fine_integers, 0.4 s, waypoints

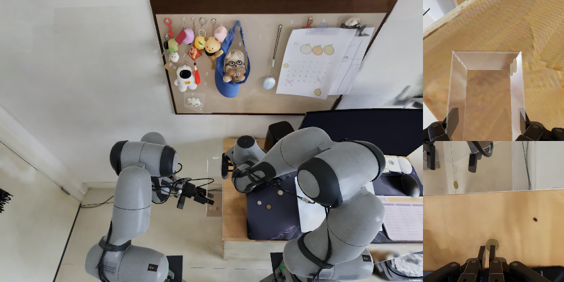R 411 -95 24, 0 1 -100, 100 -8 0, 10. L 351 40 -73, -30 -91 -29, 69 1 -72, 81. Camera -116 24 1159, 56 1 -83, -2 -100 -3
41122,-9550,2419,-23032,-21230,-110,980,35121,3957,-7303,11559,20501,-17051,8142

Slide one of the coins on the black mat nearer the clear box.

41734,-8962,219,-23273,-21199,134,1000,35127,3961,-7396,11600,20475,-17072,4180
